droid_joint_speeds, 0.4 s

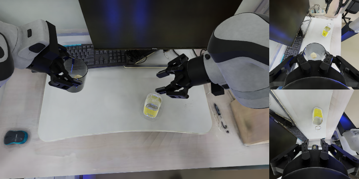R joints 0 -24 9 -156 66 130 21, 397 -115 293, 16 69 -70, -97 23 0, 46. L joints -25 -15 16 -143 -36 134 51, 458 147 304, 9 -51 -86, -99 -16 -1, 73. Camera 149 2 803, 41 -5 -91, -11 -99 1

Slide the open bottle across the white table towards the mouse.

[-0.04, 0.03, -0.01, -0.21, 0.01, 0.23, -0.13, 0.46, 0.00, -0.04, 0.36, -0.05, -0.55, -0.26, 0.53, 0.56]
